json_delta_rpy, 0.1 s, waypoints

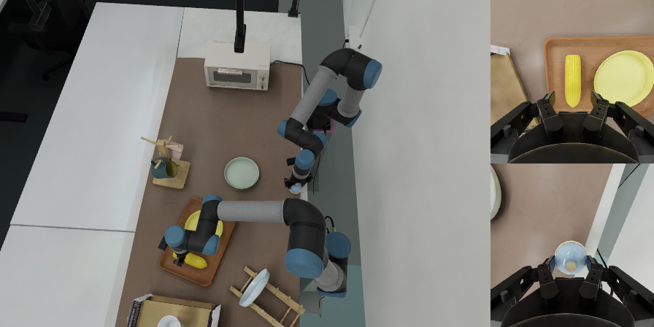R 155 106 86, 0 0 -100, -96 -28 0, 57. L 635 487 141, 0 1 -100, -30 -95 -1, 66. Camera 365 797 1663, 3 -45 -89, -100 -7 1

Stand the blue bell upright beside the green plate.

{"right": {"position": {"x": 4.7, "y": 0.3, "z": 1.9}, "rotation": {"roll": 0.8, "pitch": 0.1, "yaw": 0.4}, "grip": 0.20}, "left": {"position": {"x": 0.0, "y": 0.0, "z": -0.4}, "rotation": {"roll": -0.2, "pitch": 0.2, "yaw": -0.4}}}
